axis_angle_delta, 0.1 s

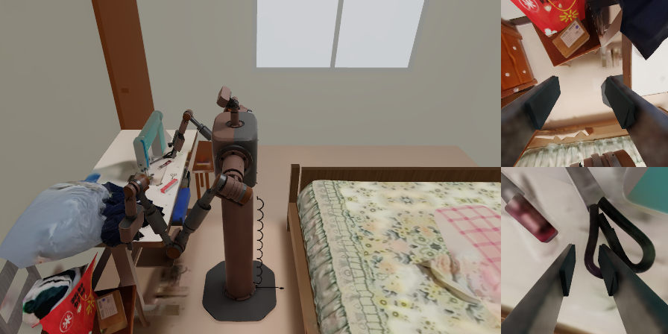R 455 -472 777, 39 13 -91, 31 -95 0, 26. L 431 419 865, 15 -2 -99, -17 -99 0, 51. Camera -89 1465 1930, 1 -84 -54, -100 -1 0

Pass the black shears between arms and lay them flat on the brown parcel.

right position: -0.1 -0.1 -0.3; rotation: 0.31 0.94 0.12 0.3; gripper: 2.6
left position: 0.0 0.0 0.0; gripper: 5.0
